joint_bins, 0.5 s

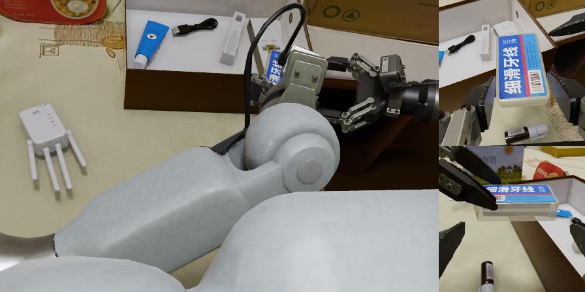R joints -18 23 -48 88 60 22 -40, 467 -129 187, 34 90 -27, 94 -34 2, 98. L joints 39 -71 31 -120 -68 40 -70, 455 -77 203, 73 -27 -62, -34 -94 2, 51. Camera -24 208 829, 49 -24 -84, -12 -97 20

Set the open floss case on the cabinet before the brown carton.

129 135 127 128 124 124 134 250 128 128 128 128 128 128 128 98
